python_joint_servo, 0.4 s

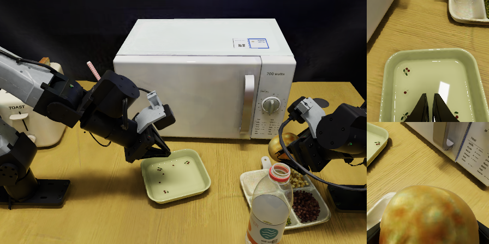R joints 111 43 24 -44 46 53, 56 -203 110, 56 54 -63, 71 -70 2, 66. L joints -84 70 30 -3 -8 -7, 57 71 98, 22 -71 -67, -96 -29 0, 8. Camera -429 -9 549, 80 6 -60, 5 -100 -3
right.servo_j([1.929, 0.754, 0.424, -0.773, 0.797, 0.923])
right.gripper.move(0.066)
left.servo_j([-1.469, 1.223, 0.532, -0.060, -0.141, -0.130])
left.gripper.move(0.008)

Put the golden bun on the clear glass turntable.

right.servo_j([1.930, 0.756, 0.433, -0.773, 0.804, 0.937])
right.gripper.move(0.064)
left.servo_j([-1.467, 1.227, 0.530, -0.061, -0.144, -0.129])
